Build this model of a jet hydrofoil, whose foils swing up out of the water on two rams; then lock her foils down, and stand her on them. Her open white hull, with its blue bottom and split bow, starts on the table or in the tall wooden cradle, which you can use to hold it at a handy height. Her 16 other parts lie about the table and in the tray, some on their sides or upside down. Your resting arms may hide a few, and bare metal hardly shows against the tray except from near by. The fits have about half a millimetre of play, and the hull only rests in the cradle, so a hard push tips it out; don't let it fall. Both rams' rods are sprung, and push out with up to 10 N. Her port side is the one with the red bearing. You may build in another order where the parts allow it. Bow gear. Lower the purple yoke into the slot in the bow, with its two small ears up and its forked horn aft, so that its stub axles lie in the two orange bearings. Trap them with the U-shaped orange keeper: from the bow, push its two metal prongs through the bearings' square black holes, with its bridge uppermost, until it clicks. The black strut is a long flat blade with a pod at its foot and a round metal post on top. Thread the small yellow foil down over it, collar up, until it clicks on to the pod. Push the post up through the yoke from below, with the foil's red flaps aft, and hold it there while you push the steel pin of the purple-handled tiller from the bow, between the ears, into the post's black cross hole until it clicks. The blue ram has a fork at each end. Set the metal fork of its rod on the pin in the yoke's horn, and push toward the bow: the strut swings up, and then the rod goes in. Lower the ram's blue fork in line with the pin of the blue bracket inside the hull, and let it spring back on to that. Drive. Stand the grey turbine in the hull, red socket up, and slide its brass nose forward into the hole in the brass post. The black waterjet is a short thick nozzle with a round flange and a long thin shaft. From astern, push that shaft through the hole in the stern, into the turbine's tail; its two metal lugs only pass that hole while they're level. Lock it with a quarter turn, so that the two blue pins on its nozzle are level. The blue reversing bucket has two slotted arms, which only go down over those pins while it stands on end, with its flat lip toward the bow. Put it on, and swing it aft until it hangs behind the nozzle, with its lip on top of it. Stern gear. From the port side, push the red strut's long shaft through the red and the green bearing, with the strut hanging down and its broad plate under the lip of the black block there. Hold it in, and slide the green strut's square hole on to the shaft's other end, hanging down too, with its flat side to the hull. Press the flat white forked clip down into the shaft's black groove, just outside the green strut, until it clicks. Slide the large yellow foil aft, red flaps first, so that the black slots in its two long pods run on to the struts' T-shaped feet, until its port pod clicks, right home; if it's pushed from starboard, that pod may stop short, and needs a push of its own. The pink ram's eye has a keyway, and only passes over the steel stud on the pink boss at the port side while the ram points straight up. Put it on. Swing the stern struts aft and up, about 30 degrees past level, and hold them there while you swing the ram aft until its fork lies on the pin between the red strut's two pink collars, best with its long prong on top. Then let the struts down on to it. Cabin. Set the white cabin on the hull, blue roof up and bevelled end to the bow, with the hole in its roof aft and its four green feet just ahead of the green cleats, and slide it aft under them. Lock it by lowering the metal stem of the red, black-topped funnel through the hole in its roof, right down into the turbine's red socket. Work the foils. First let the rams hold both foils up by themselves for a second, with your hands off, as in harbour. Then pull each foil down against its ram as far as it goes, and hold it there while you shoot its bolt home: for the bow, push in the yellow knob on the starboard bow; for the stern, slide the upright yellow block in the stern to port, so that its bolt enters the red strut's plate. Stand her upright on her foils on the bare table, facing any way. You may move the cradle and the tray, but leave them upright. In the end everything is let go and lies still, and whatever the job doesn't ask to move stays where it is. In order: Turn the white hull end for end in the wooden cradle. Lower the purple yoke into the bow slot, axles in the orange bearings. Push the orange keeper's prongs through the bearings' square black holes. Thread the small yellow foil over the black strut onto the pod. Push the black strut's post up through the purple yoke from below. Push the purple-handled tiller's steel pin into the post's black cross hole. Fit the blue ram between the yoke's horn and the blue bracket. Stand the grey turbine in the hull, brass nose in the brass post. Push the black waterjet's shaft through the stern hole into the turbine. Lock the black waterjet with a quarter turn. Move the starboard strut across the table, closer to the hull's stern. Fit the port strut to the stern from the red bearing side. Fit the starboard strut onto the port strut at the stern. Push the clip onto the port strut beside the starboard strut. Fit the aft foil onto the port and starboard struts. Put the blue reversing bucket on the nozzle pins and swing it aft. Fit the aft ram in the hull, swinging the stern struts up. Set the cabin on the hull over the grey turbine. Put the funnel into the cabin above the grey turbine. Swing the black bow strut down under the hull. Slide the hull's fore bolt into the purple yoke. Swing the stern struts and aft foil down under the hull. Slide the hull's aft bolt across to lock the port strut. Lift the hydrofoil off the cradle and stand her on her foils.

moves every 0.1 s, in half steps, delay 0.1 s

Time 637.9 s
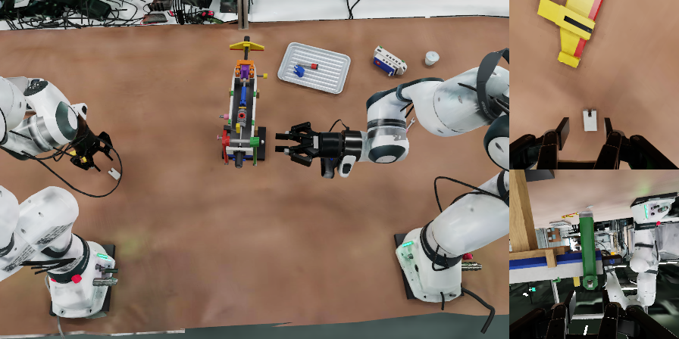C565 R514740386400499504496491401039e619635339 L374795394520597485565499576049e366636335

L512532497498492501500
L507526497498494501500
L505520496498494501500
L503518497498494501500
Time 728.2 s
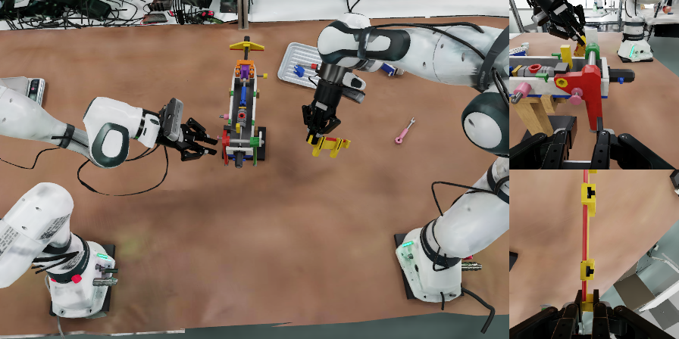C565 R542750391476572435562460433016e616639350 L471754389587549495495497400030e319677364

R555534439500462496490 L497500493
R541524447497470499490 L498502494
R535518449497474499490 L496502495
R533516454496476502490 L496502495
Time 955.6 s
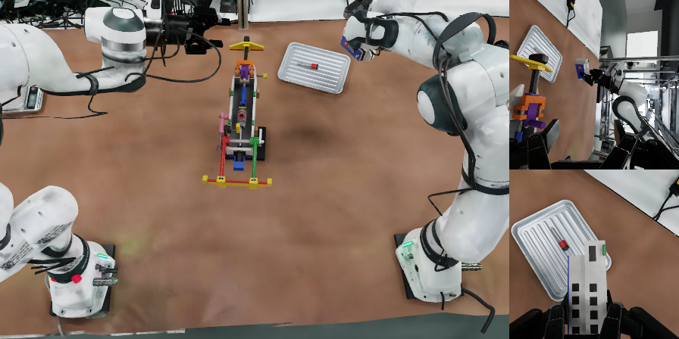C565 R587759492489594532578488562045e605649365 L482702450591532525531405508074e369637340

R455460432487512505490 L502498504
R454460430487512505490 L503496501
R445456428488514507490
R461462436489512505490
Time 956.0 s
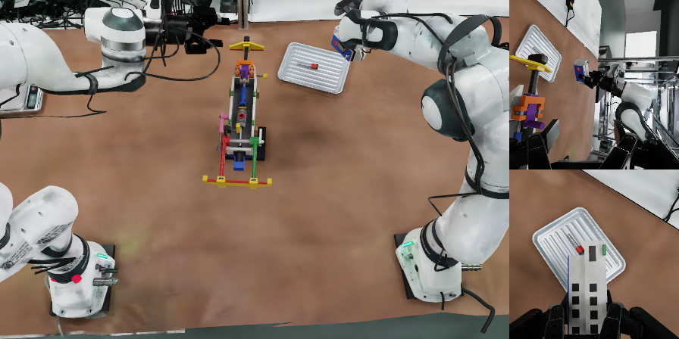C565 R577754488487595530580492559045e606647361 L482702450592532525531405509074e368638341

R456460436489512505490 L499498503
R456460434489512505490 L499498503
R448456431488514507490
R462464440489512505490
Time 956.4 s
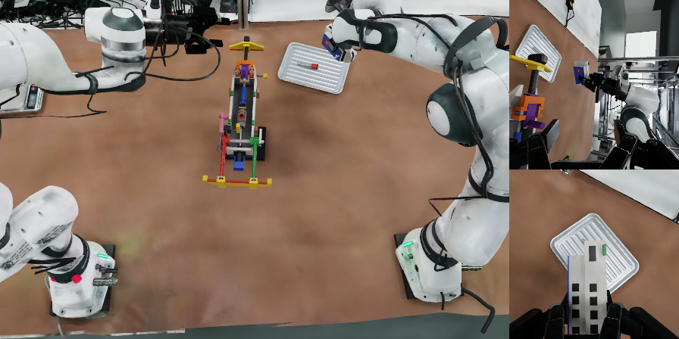C565 R568749483484595528582497556045e606645357 L482702450592532525531405509074e368638341

R460460439489512505490
R456458440489512505490
R446454436489514505490
R458462446491512504490
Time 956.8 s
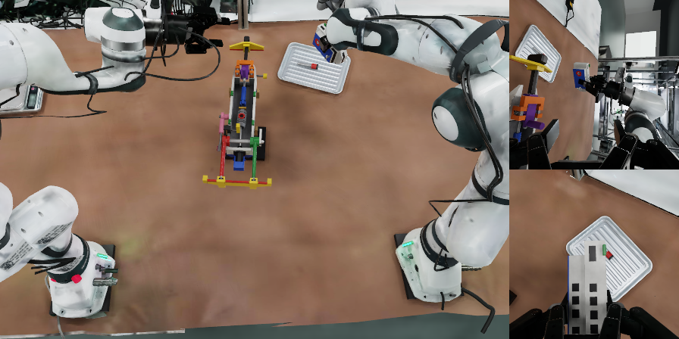C565 R559744478481595526584502554045e607643354 L482701450592532525531405508074e368638341

R454458445491512504490
R451458444489512505490
R444452441489514505490
R460460449490512502490
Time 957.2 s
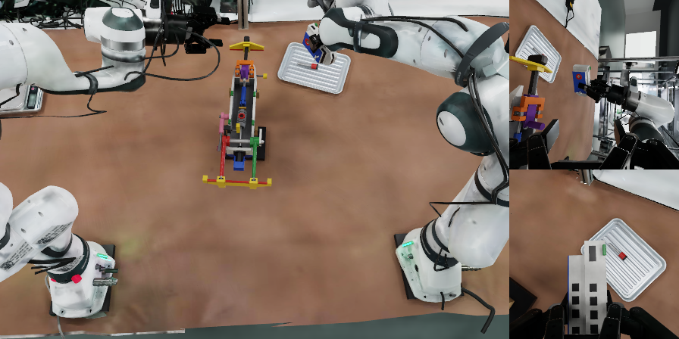C565 R549739473478594525586506550045e608642352 L482701451592532525530405508074e368638341

R457458448490512502490
R455458447490512502490
R445454445488514503490
R461462451490512502490
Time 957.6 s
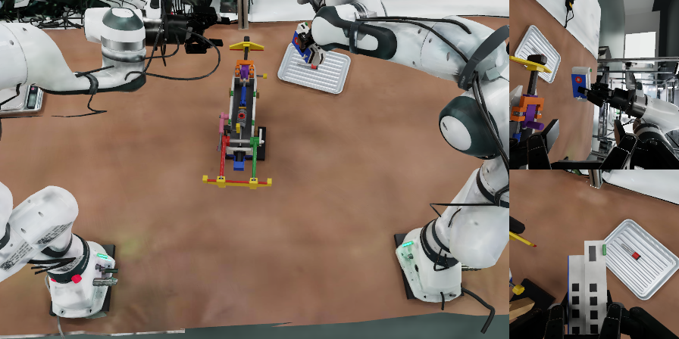C565 R540734468476594523587511547045e608641350 L482701451592531525530405508074e368638341

R458460450490512502490
R458460450490512502490
R448454446490514502490
R463462452492512501490
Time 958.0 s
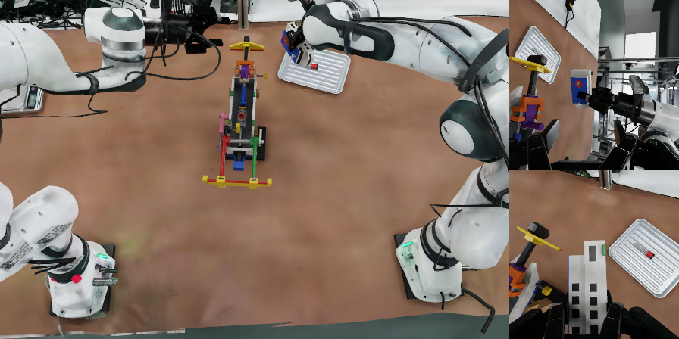C565 R530729463473594521588515544045e607641349 L482701451591531525530405508074e368638340

R461460451492512501490
R458460450490514502490
R450454447490516502490
R464462454491512499490
